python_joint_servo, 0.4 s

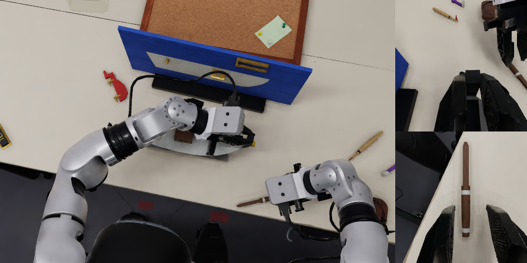R joints -69 -77 92 18 30 -33 64, 219 -196 37, -21 48 -85, 91 42 1, 31. L joints -69 22 -53 20 -39 26 -43, 309 -113 118, 2 -88 -48, -100 -1 -2, 13. Camera 82 -54 940, 26 5 -96, 20 -98 0
right.servo_j([-1.197, -1.340, 1.605, 0.308, 0.524, -0.578, 1.125])
right.gripper.move(0.031)
left.servo_j([-1.211, 0.383, -0.923, 0.355, -0.679, 0.451, -0.748])
left.gripper.move(0.013)

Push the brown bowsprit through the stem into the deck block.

right.servo_j([-1.170, -1.313, 1.623, 0.295, 0.482, -0.547, 1.069])
left.gripper.move(0.000)
